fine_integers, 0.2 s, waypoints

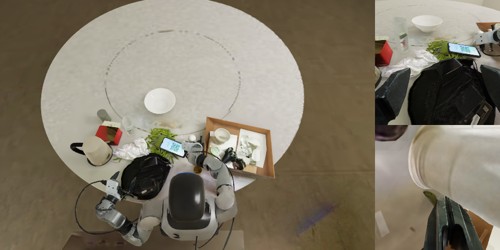R 409 -70 11, 68 -18 -71, 71 -6 70, 0. L 164 289 176, 90 -35 -24, -35 -93 4, 82. Camera -89 9 1140, 48 -1 -88, -1 -100 0
40883,-7010,1123,18338,15936,5637,0,16404,28865,17553,22640,-3754,17508,8217

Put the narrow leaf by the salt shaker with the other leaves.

40797,-7004,877,18410,15983,5519,0,16396,28891,17574,22650,-3756,17521,8220
